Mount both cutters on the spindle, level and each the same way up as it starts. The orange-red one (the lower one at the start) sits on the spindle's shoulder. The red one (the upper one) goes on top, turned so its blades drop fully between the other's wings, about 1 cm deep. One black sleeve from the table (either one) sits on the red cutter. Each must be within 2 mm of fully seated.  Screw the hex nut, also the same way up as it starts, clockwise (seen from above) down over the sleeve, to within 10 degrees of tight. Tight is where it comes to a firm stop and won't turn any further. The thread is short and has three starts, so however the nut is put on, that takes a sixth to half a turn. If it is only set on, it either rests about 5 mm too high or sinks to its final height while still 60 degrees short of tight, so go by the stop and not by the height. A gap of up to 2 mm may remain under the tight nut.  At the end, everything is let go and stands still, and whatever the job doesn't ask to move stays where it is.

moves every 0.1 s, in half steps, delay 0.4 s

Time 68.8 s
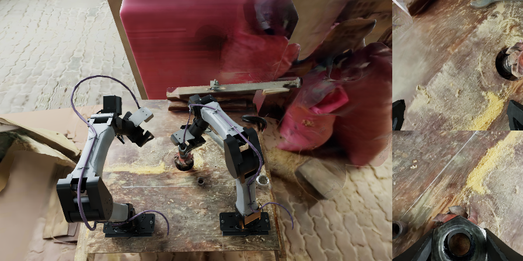C561 R487707346448577462437495577038 L450699364545581538565500424090

R500532500
R500532500
R500530500
R500526500494500498490
R500524498494500498490
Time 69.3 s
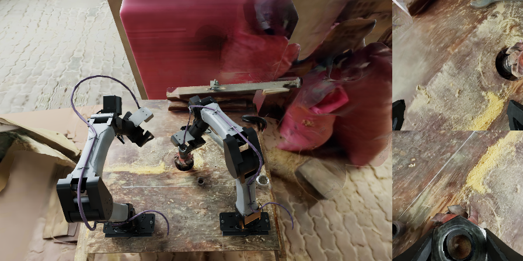C561 R487709346448577463437495577038 L450699364545581538565500424090

R500524498494500498490
R500522500494500498490
R500518500
R500514498
R500514498
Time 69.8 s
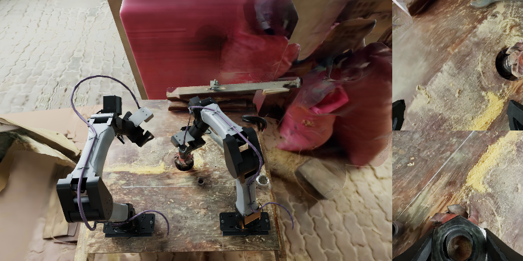C561 R487710346448577463437495577038 L450699364545581538565500424090

R500514500496516498490
R500516500496534498490
R500516502498546498490
R500514502500552496490
R500514502496556494490
R500514502496558494490
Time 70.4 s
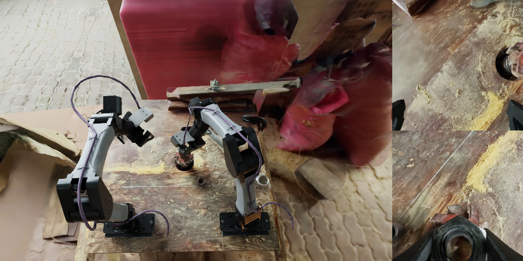C561 R487711346446576463440496580038 L450699364545581538565500424090

R500514502496558494490
R500514504496558492490
R500514504496558492490
R502514504496558492490
R502514504496560494490
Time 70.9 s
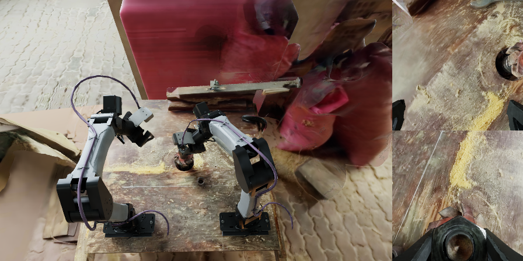C561 R488711346436575484470495595038 L450699364545581538565500424090

R502516504496560494490
R502516504496562494490
R502516504496562494490
R504516502496562496490
R506516500496562496490
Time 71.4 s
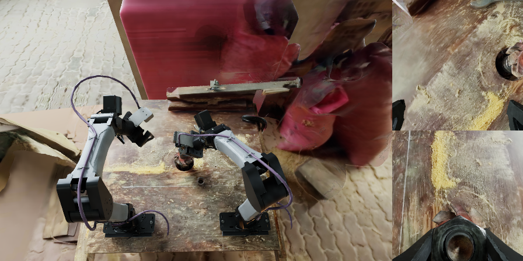C561 R488711346435575506504495600038 L450699364545581538565500424090

R506516500496562496490
R506516500496562498490
R506514500498560498490
R506512500498560498490
R508512500498560498490
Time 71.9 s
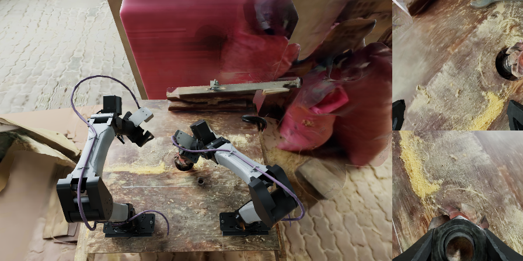C561 R489712345442577529540496592038 L450699364545581538565500424090

R508512500500560498490
R508510500500560498490
R508510500500560498490
R508510498500560498490
R508508498498560498490
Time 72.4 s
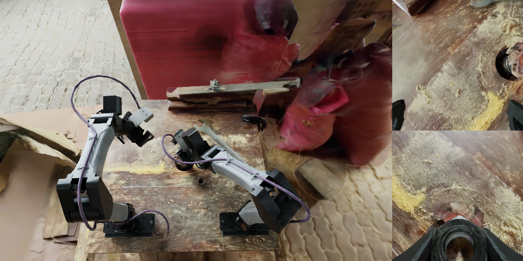C561 R489712345457577547570496571038 L450699364545581538565500424090

R508508498498560498490
R508506498498558498490
R508504498500558498490
R508506498500558496490
R508508498500556496490
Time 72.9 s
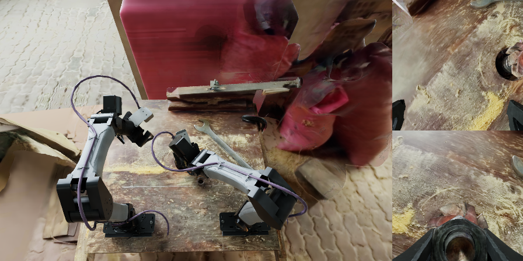C561 R489712344478577560591495540038 L450699364545581538565500424090

R508508496500556496490
R508506496502556496490
R500500500500500500490
R500500500500500500490
R500500500500494500490
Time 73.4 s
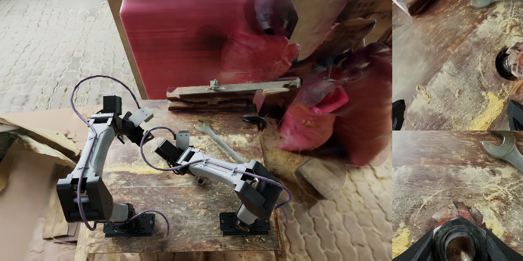C561 R489712344501578563600495504038 L450699364545581538565500424090

R496498502
R498498502
R498498502502506498490
R498498502506514498490
R500498502504520498490
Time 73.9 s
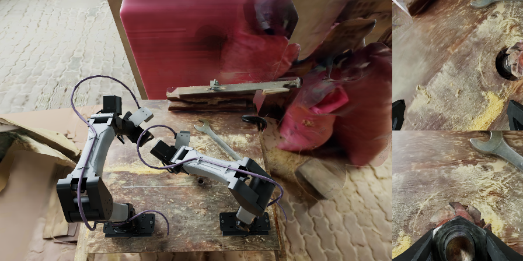C561 R489712344508577563600496493039 L450699364545581538565500424090

R502500500504524498490
R502500500504526498490
R502500498504528498490
R502500498504528498490
R500500500500500500490
R500500500500500500490
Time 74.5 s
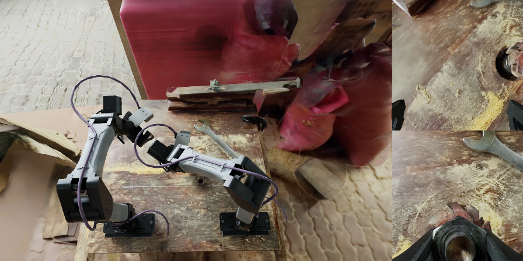C561 R489712344514577562599495484039 L450699364545581538565500424090

hold
hold
hold
R500500500500500500527
R500500500500500500527
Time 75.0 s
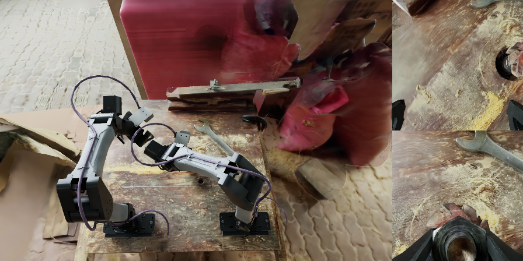C561 R489712344519577561597492479039 L450699364545581538565500424090

R500498502502500500523
R504492506
R506490508506500498500
R504490508506500498500
R504490508506500498500
R504490508506500498500
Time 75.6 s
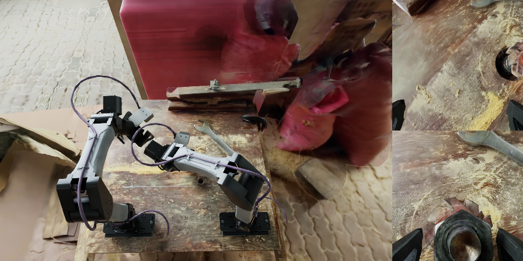C561 R488713343518579558598493480065 L450699364545581538565500424090

R506464506506500498500
R508440504
R530404506
R550372509506498506500
R576388506506498506500
R592422507504498504500
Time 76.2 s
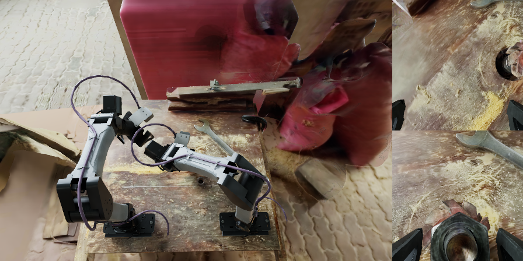C561 R489713343520578559597491480065 L450699364545581538565500424090

R596460504500496500500
R566490498496494498500
R554498499496492500500
R544498503498492504500
R548500505500494506500
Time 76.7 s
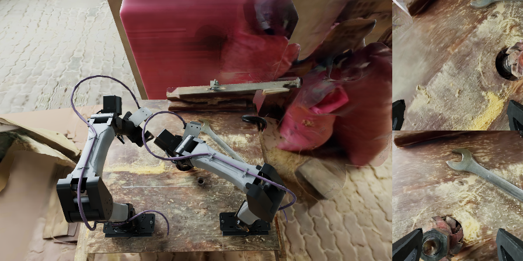C561 R500695344517576563598496479065 L450699364545581538565500424090

R538494506501494510500
R524492505501492510500
R514494507501492510500
R510494507501494510500
R508494506501494510500
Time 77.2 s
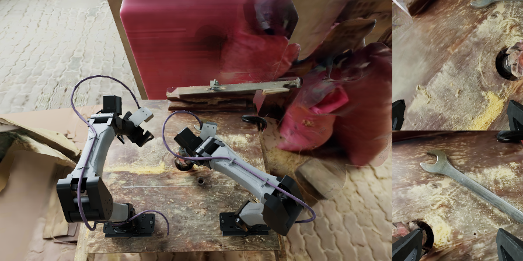C561 R515695344520576562597491479065 L450699364545581538565500424090

R506494506501496510500
R506492506501496510500
R506494506501496510500
R504492506501496510500
R498492504501496510500
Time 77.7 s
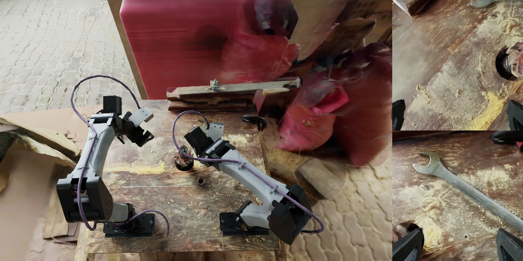C561 R520696344519576562598491481065 L450699364545581538565500424090

R492492506501496510500
R490492503501496510500
R490492503503498510500
R492492506503498510500
R492494504504498508500
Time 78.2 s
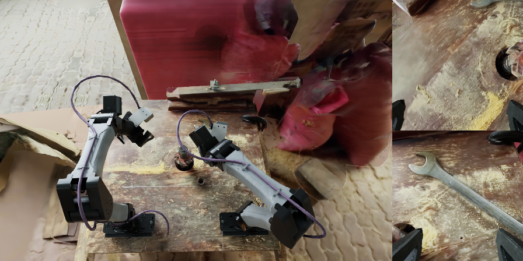C561 R523696344519577562598491481065 L450699364545581538565500424090

R494496504
R496498502
hold
hold
hold
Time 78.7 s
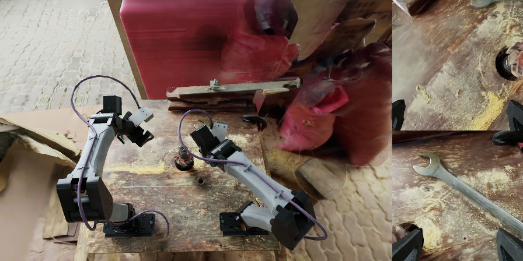C561 R522695345515576563598495482065 L450699364545581538565500424090

hold
hold
hold
hold
hold
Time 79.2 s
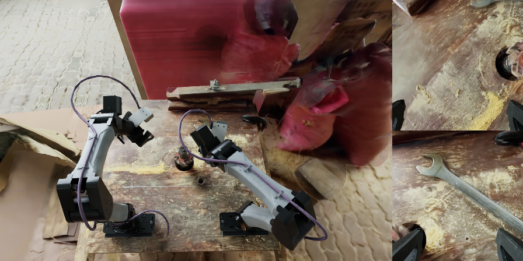C561 R522695345514576563598496483065 L450699364545581538565500424090

hold
hold
hold
hold
hold
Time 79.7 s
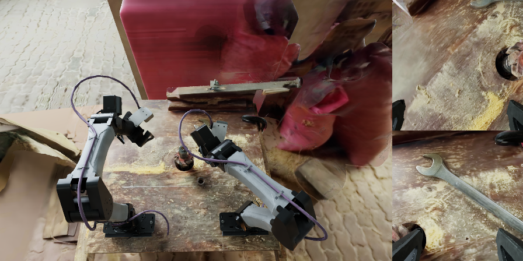C561 R522695345514576563598496483065 L450699364545581538565500424090

hold
hold
hold
hold
hold
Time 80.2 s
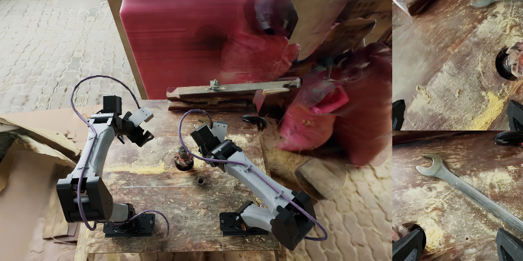C561 R522695345514576563598496483065 L450699364545581538565500424090

done
